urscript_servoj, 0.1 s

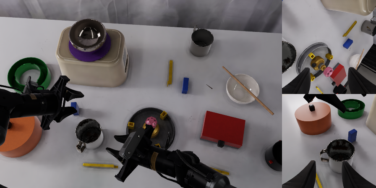R joints 46 89 -50 -65 -16 65, 224 92 197, 33 83 -46, 90 -42 -10, 34. L joints 10 84 -58 -52 60 -15, 338 219 209, 41 -58 -71, 62 -39 68, 47. Camera 5 6 981, 43 3 -90, 7 -100 0
servoj([0.7966, 1.5604, -0.8753, -1.1412, -0.2756, 1.1365]) # right
rq_move(169) # right
servoj([0.1701, 1.4598, -1.0154, -0.8994, 1.0479, -0.2669]) # left
rq_move(134) # left

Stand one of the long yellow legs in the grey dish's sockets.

servoj([0.7698, 1.6894, -0.9040, -1.3242, -0.3804, 1.1140]) # right
rq_move(173) # right
rq_move(133) # left
